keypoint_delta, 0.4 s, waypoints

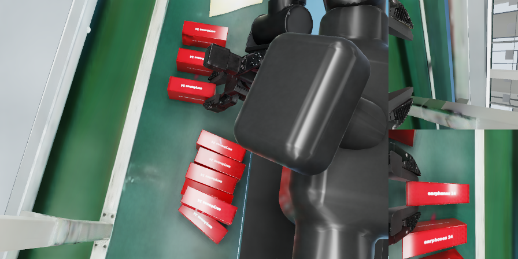R 40 949 363, -51 85 10, 19 0 98, 40. L -218 715 -125, -87 27 42, 43 -2 90, 82. Camera 994, 0 96 27, 100 0 0

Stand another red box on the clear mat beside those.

R501502500499500488504500513
